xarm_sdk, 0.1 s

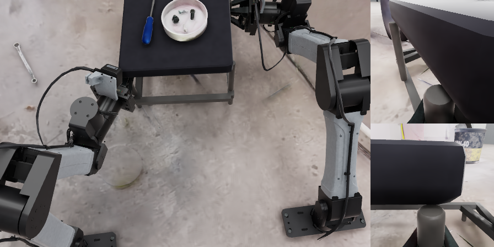R 535 -129 178, 18 98 1, 98 -18 -1, 15. L 399 131 158, 87 -50 -6, -49 -87 8, 15. Camera -39 39 883, 36 -4 -93, -13 -99 -1
right.set_servo_cartesian([534.8, -128.7, 178.2, -34.4, -89.2, -65.9])
right.set_gripper_position(129)
left.set_servo_cartesian([398.8, 130.5, 158.2, 125.2, -84.0, 25.0])
left.set_gripper_position(127)

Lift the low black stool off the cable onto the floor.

right.set_servo_cartesian([535.1, -126.1, 146.4, -103.4, -86.2, 1.9])
right.set_gripper_position(0)
left.set_servo_cartesian([391.6, 135.0, 125.4, 166.7, -83.5, -15.8])
left.set_gripper_position(0)
